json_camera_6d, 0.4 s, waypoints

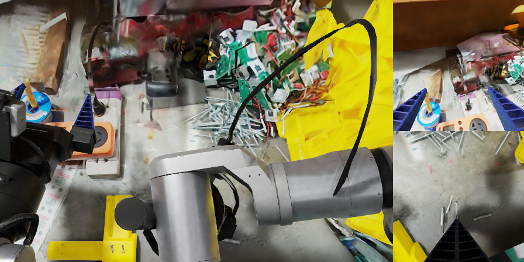R 10 145 782, 10 15 98, 91 38 -15, 1. L -219 -57 709, 16 -80 58, 99 16 -4, 103. Camera 835, 0 -35 -94
{"right": {"position": [0.010, 0.145, 0.782], "rotation": [0.401, -0.911, 0.093, 0.910, 0.385, -0.151], "gripper": 0.001}, "left": {"position": [-0.219, -0.057, 0.709], "rotation": [0.060, -0.575, -0.816, 0.986, 0.164, -0.043], "gripper": 0.103}}

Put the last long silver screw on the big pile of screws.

{"right": {"position": [0.054, 0.020, 0.821], "rotation": [0.235, -0.958, 0.162, 0.972, 0.227, -0.068], "gripper": 0.000}, "left": {"position": [-0.219, -0.057, 0.709], "rotation": [0.060, -0.575, -0.816, 0.986, 0.164, -0.043], "gripper": 0.103}}
